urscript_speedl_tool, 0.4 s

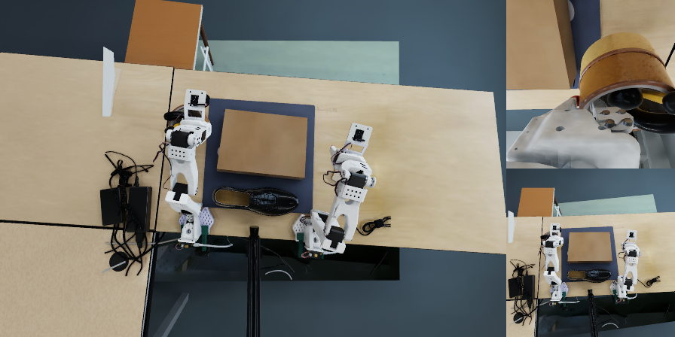R 255 537 122, 22 79 57, 96 -7 -27, 30. L -136 533 193, 8 86 50, -99 1 12, 9. Camera 681, 2 99 13, 100 -2 0

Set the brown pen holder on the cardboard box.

speedl(in_tool([0.000, 0.000, 0.000, 0.00, 0.00, 0.00]), a=5) # right
rq_move(188) # right
speedl(in_tool([0.034, -0.183, -0.017, 0.36, 0.01, 0.59]), a=5) # left
rq_move(255) # left
